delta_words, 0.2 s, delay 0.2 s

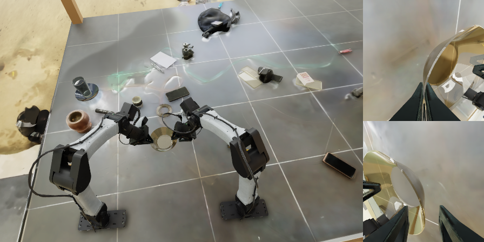R -44 829 438, -57 82 -5, 82 57 3, 40. L -170 834 427, 56 83 3, 83 -56 8, 4. Camera 1047, -2 84 54, 100 2 0

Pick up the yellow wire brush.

R right 55 up 39 near 1 tipnear 2 cw 5 tipright 2 open 1 L left 28 up 1 near 10 ccw 3 close 4
